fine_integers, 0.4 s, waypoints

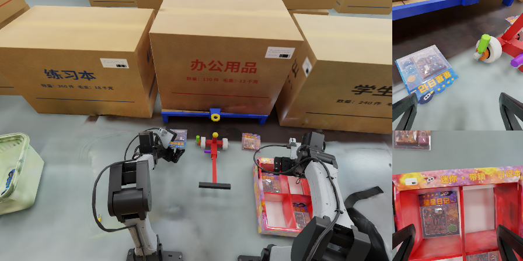R 321 -301 155, 37 -10 -93, -12 -99 6, 98. L 457 176 80, 67 -52 -54, -56 -82 10, 97. Camera -57 55 863, 62 2 -79, 5 -100 1
32065,-30133,15505,30023,-1615,5774,9759,45704,17622,7985,23857,-6637,12570,9697

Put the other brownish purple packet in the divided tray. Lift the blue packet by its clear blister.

46901,-23689,9859,30195,-2364,6551,9770,55825,18832,6914,28380,-975,12053,9773
